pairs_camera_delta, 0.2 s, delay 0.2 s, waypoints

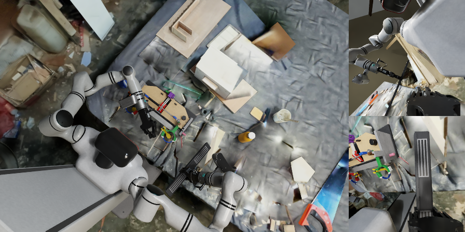R 51 280 1104, -54 12 84, 55 80 24, 42. L -106 92 1114, 34 94 4, -78 26 57, 18. Camera 1321, 0 -17 -98

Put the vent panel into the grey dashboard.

R: position x=-53 y=-7 z=-35 rotation rx=+5.3 ry=-9.5 rz=-14.8 grip=-42 | L: position x=+0 y=+0 z=+1 rotation rx=+0.1 ry=-0.1 rz=+0.0
